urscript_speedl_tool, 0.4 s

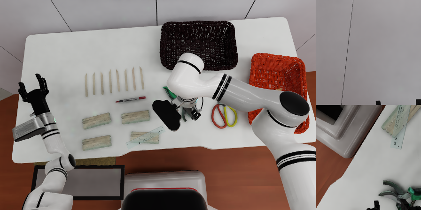R 98 754 195, 14 99 -2, -63 10 77, 40. L -477 722 304, -42 -13 90, 90 -14 41, 62. Camera 853, -2 96 28, 100 2 0

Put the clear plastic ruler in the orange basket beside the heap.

speedl(in_tool([0.169, 0.062, 0.060, -0.23, 0.41, 0.51]), a=5) # right
rq_move(94) # right
speedl(in_tool([0.000, 0.000, 0.000, 0.00, 0.00, 0.00]), a=5) # left
rq_move(0) # left
